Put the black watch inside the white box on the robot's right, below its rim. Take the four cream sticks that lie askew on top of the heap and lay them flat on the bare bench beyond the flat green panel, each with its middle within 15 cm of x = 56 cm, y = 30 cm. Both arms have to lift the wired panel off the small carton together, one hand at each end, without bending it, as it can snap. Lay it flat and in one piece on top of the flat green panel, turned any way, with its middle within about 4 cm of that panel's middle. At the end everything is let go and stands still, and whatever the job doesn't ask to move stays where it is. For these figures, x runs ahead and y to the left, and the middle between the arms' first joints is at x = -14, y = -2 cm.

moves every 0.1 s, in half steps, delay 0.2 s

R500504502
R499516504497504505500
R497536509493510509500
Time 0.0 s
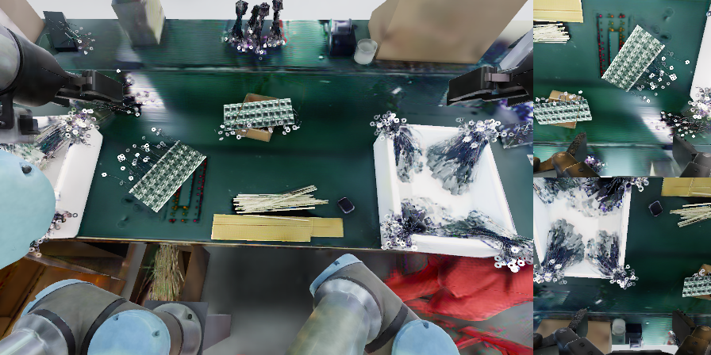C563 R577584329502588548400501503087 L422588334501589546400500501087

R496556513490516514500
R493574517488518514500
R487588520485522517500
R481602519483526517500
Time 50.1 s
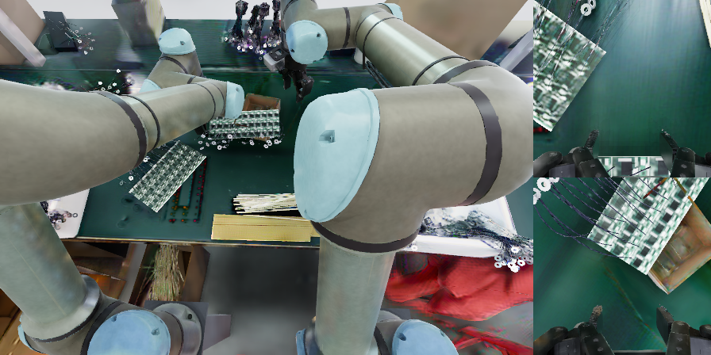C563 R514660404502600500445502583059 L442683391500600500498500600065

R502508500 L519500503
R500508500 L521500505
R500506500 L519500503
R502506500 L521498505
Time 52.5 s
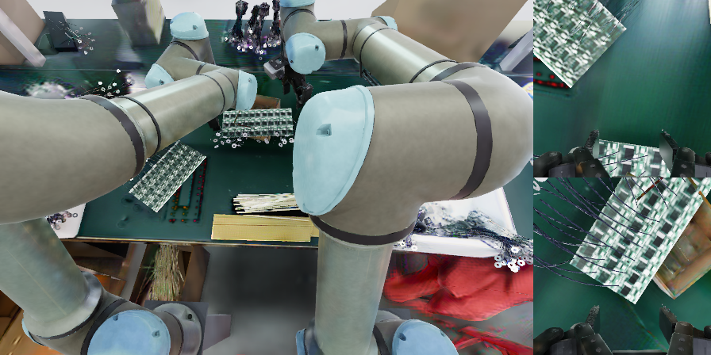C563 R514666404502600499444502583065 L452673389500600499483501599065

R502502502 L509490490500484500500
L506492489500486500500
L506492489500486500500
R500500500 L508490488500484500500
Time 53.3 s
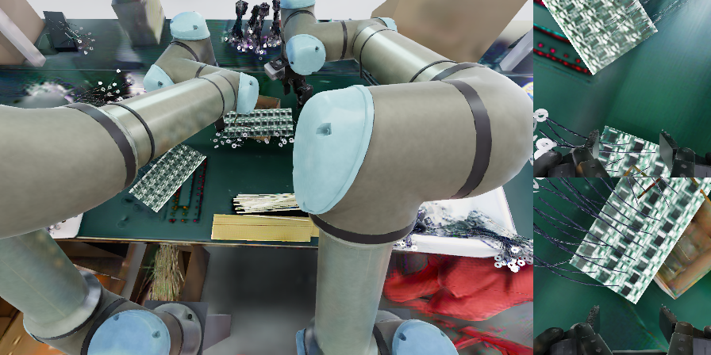C563 R514667404502600499445502583065 L454670385501600499462501593065

L505492493500490500500
L505494493500492500500
R500502500 L503494495502492500500
L503494493502492500500
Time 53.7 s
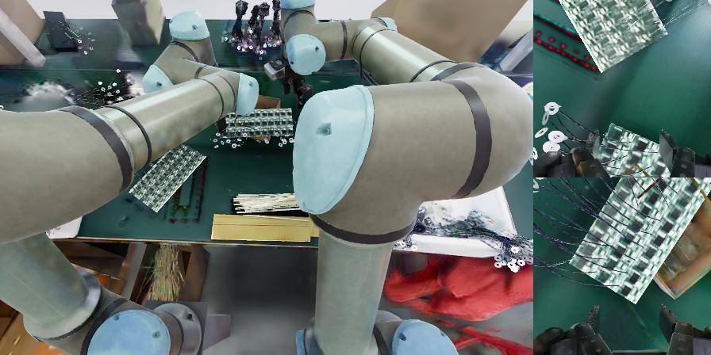C563 R514667404502600499445502583065 L455669384501600499456502590065

L503494495500492500500
L503494495500494500500
L506494497500494500500
L506496497
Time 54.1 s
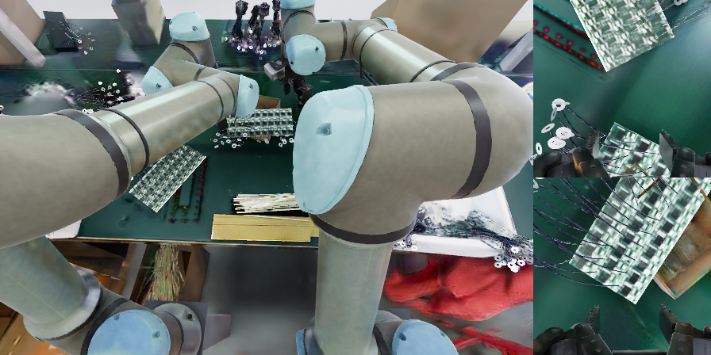C563 R514667404502600500445502583065 L455669383501600499451502587065

L504496497500494500500
L501494496
L503494495500494498500
L503494495500494498500
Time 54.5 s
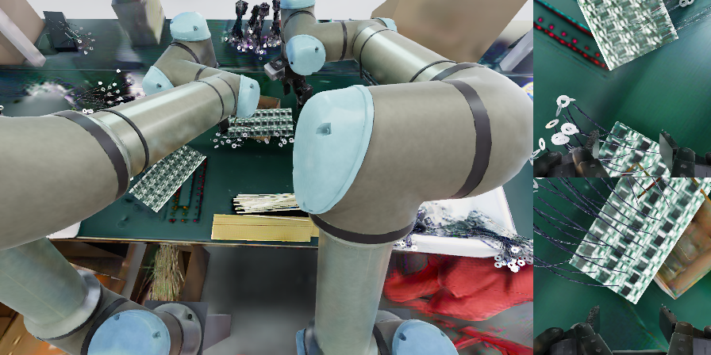C563 R514667404502600500445502583065 L456668383501600499449501586065

L503496495500492498500
L501494496500494500500
L501496496
L502496498
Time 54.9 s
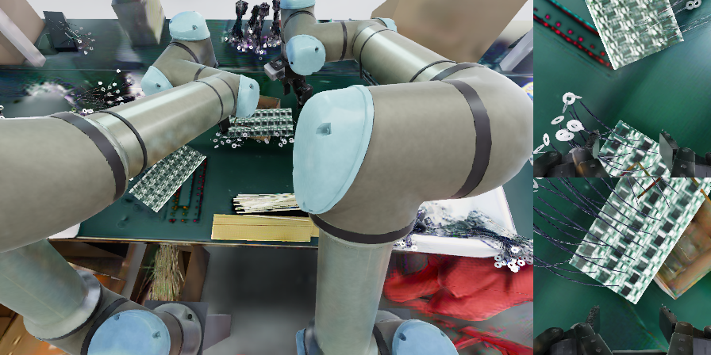C563 R514667404502600500445502583065 L456668382502600499445502584065

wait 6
R500506500 L500506500
R498512500 L500512500
R498520500 L500522500
R498526500 L500530498500498500500
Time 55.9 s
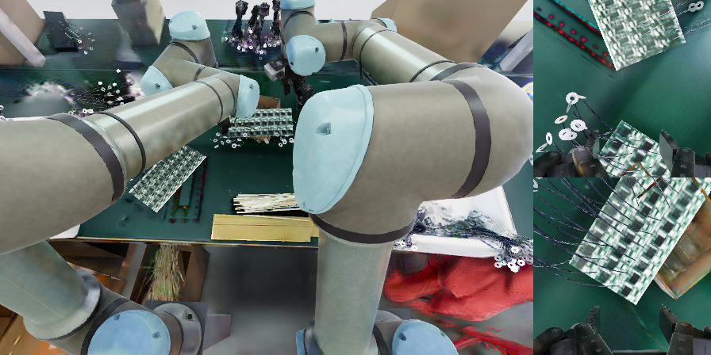C563 R514667404502600499445502583065 L456668381502600499445502583065

R496530501500500500495 L500534498500498500495
R496530501500498500495 L500534498500498500495
R496530501500498500493 L500534498500498500494
R496530501 L500534498
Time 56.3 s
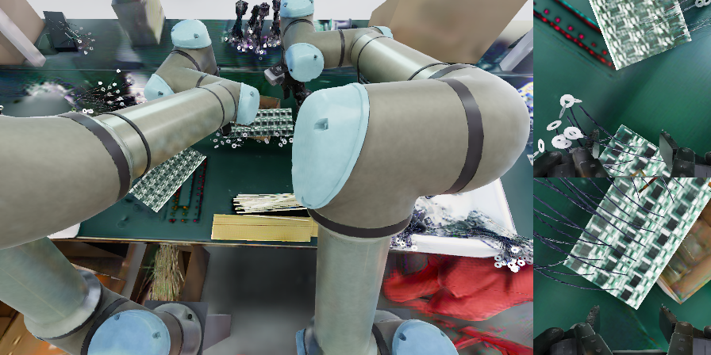C563 R514672404502600499445502583062 L456672381502600499444502583062

R496528501 L500530498
R496526501 L500528500
R498522500 L500526500
R498520500 L500524500
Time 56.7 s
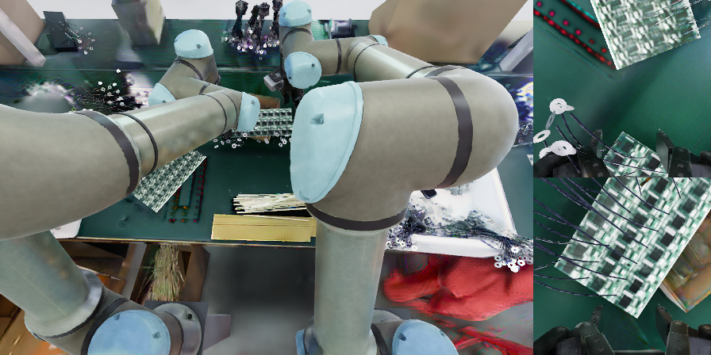C563 R513678404502600499444502583058 L456678381502600500443502582059

R498516500 L500520500
R498514500 L500516500
R498508500 L500512500
L500506500
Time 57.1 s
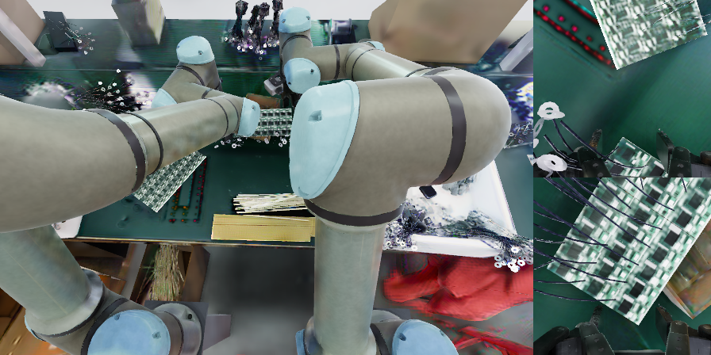C563 R513681404502600499444502583058 L456681381502600500443502582059

R498496500500500500460 L500500500500500500460
R498494500500500500460 L500496500500500500460
R500488500500500500460 L500492500500500500460
R500486500500500500474 L500488502500500500476
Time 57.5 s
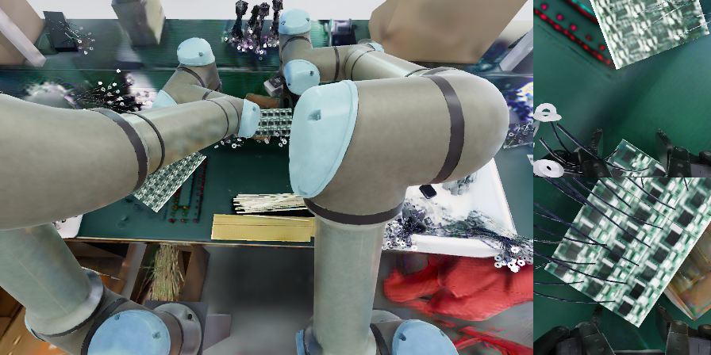C563 R513682404502600499444502583050 L456682381502600499443502582049

R496480501500500502482 L503484504500500500485
R496478501500500502483 L503480504500500500486
R496474501500500502484 L503478504502500500486
R496474501 L505476503
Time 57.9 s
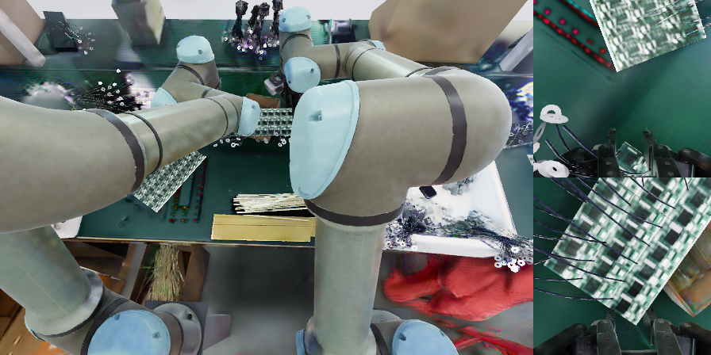C563 R514680404503600499444502583032 L456680380501600499443502582029

R496474501 L505476503
R496476501 L504476501
R496480501 L505482503
R496486501 L505488503
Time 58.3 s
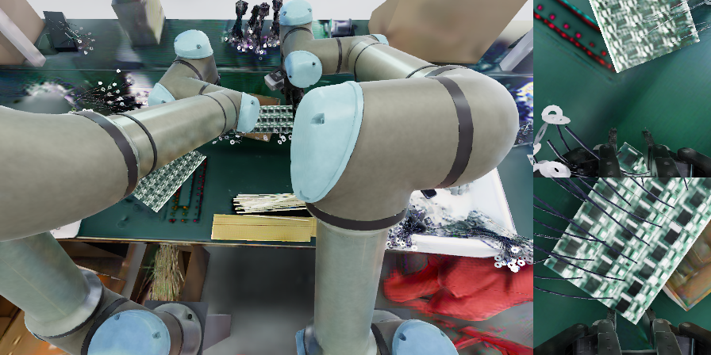C563 R514676404502600499444502583031 L455676380501600499443501582028

R496492501 L505494505
R496494501 L505494503
R496494501 L505496503
R494496499 L505498503
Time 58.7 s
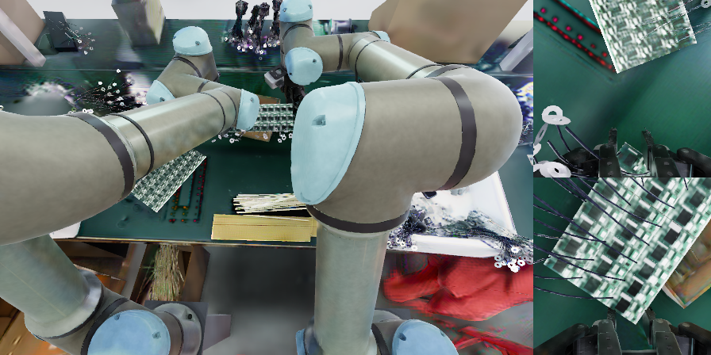C563 R514675404502600499444502583031 L455675380501600499443501582027

R494496499 L505498503
R494496499 L505498503
R494496499 L505498503
R494496499 L505498503
R494496499 L505498503
R494496499 L505498503
R494496499 L505498503
R494496499 L505498503
R494496499 L505498503
R489496496 L500498500
R485496492 L495498497
R476496488 L485498492
R469496485 L480498489
R464496482 L476498488
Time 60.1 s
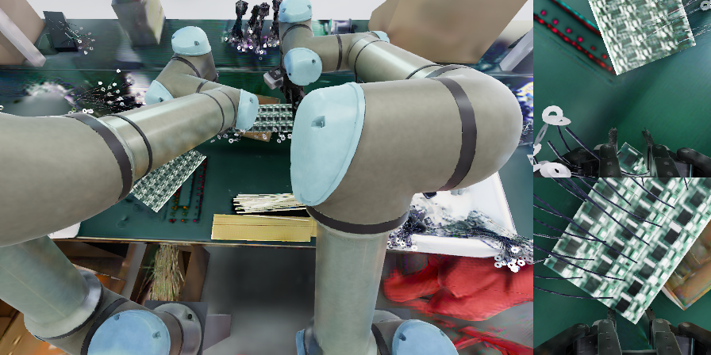C563 R513675403502600499444502583030 L454675380501600499443501582027

R464496482 L475498486
R466496481 L476498488
R466496481 L476498488
R466496481 L476498488
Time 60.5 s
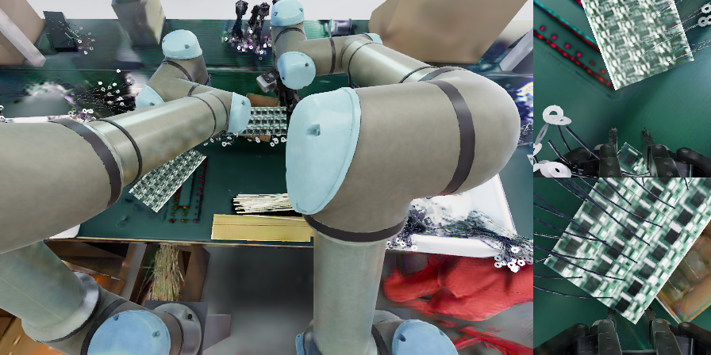C563 R507675400502600499444502583030 L449675377501600499443501582027

R464496482 L475496486
R464496482 L475496486500502500490
R464496482500502502490 L476498488
R464496482 L476498488
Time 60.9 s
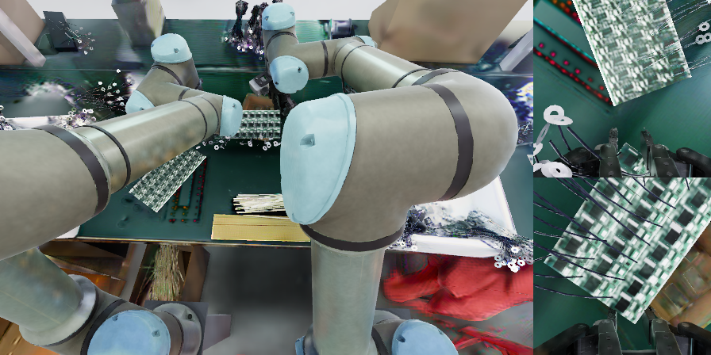C563 R503675397503600499444502583030 L444675374501600499443501582026

R464496482 L475498486
R464496482 L478496488
R464496482 L478498488
R464496482 L476498488
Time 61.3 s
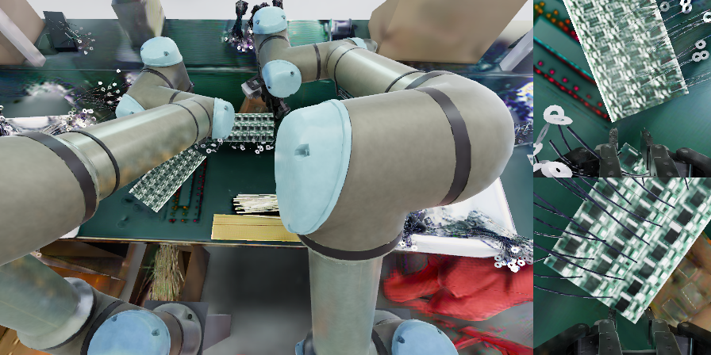C563 R498675394502600499445502584029 L439675371501600499444501583026

R464496482 L476498488
R464496482 L476498488502502498490
R464496482 L478498488
R464496482 L478498488
